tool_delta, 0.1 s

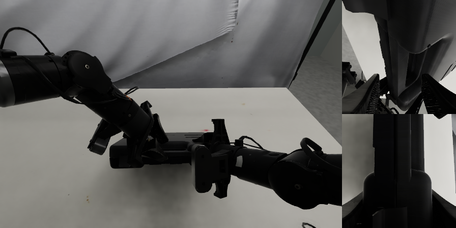R 61 356 248, -50 62 60, 1 -69 72, 53. L -30 310 232, 52 85 -3, 1 3 100, 44. Camera 489, -1 67 74, 100 2 0

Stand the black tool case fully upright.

R514524478513501504459 L520477494499508497509
